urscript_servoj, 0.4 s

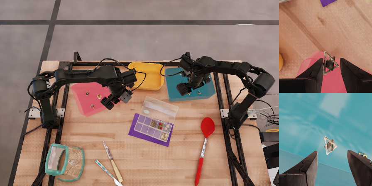R joints -43 97 56 -50 -1 18, 183 -265 45, -3 0 -100, 48 -88 -1, 35. L joints 19 108 81 -58 3 60, 110 113 98, -2 -11 -99, -75 66 -6, 20. Camera -294 14 1052, 41 0 -91, 0 -100 0
servoj([-0.7569, 1.6989, 0.9696, -0.8720, -0.0154, 0.3075]) # right
rq_move(142) # right
servoj([0.3338, 1.8819, 1.4054, -1.0146, 0.0556, 1.0521]) # left
rq_move(191) # left

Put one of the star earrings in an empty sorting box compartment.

rq_move(145) # right
servoj([0.0845, 2.0958, 1.6532, -0.9814, 0.0407, 1.0029]) # left
rq_move(210) # left
